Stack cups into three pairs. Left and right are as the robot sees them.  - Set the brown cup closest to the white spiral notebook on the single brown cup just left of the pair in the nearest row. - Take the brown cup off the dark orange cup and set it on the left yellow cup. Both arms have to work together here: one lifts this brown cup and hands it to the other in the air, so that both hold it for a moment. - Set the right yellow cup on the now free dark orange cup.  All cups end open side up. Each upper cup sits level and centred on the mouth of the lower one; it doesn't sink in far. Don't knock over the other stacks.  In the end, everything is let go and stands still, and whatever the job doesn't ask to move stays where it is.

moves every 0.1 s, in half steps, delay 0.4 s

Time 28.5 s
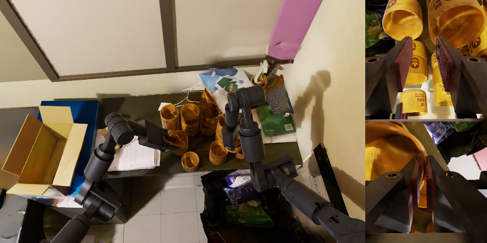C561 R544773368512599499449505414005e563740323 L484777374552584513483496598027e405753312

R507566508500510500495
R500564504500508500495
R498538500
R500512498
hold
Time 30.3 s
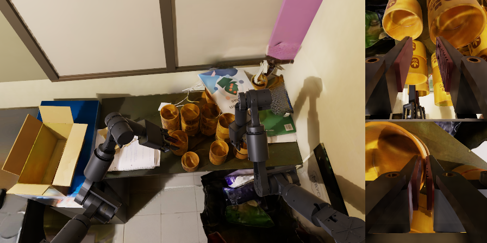C561 R555793376513599494422506438005e567748320 L484777374552584513483496598027e405753312

R500506500
R500504498
hold
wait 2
R500502500500500500523
R500502500500500500523
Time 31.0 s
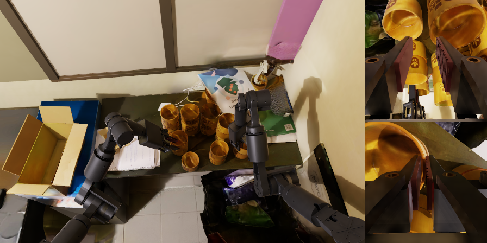C561 R555793376512599495421507439005e567748319 L484777374552584513483496598027e405753312

R502502500500500500519
R502500500500500500505
hold
hold
hold
R498480500
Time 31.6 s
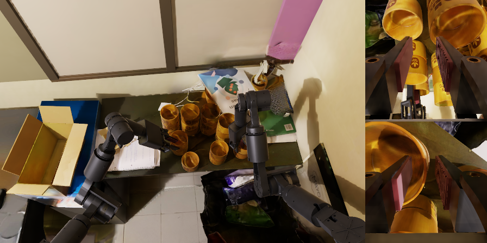C561 R555794375513599494421506439026e566748319 L484777374552584513483496598027e405753312

R496462500
R494448502
R494438502
R494442502
R496450502
R498472502
R500492502
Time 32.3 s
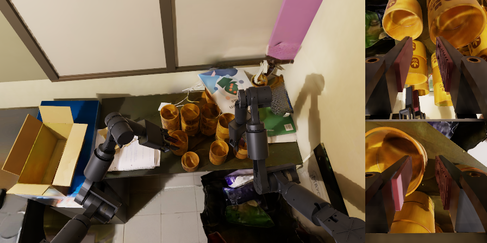C561 R554785375512599494422506438026e566744322 L484777374552584513483496598027e405753312

hold
hold
hold
hold
hold
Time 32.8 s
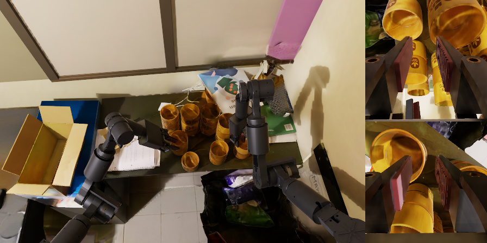C561 R553778375512599494422506438026e564739325 L484777374552584513483496598027e405753312

hold
hold
hold
hold
hold
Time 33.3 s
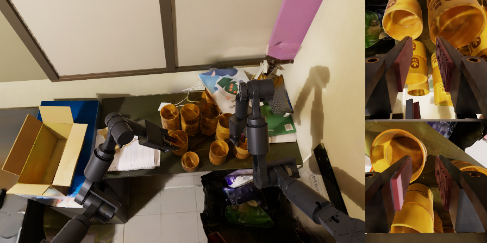C561 R553778375512599494422506438026e564739325 L484777374552584513483496598027e405753312

hold
hold
hold
hold
hold
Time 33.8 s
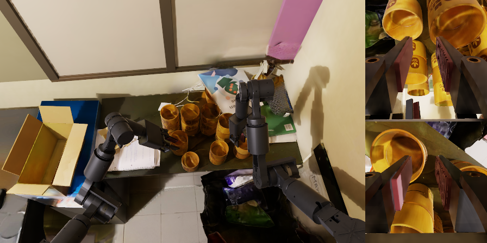C561 R553778375512599494422506438026e564739325 L484777374552584513483496598027e405753312

done
